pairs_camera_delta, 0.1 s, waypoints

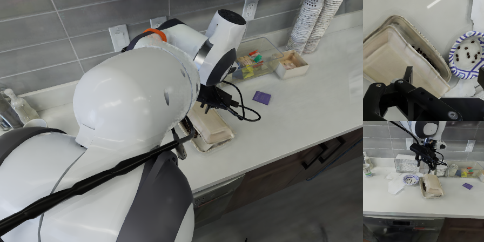R 40 -45 796, -21 55 81, -95 -29 -5, 89. Camera 998, 0 -60 -80

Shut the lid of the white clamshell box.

position x=+3 y=-7 z=-5 rotation rx=+0.6 ry=+0.5 rz=+0.8
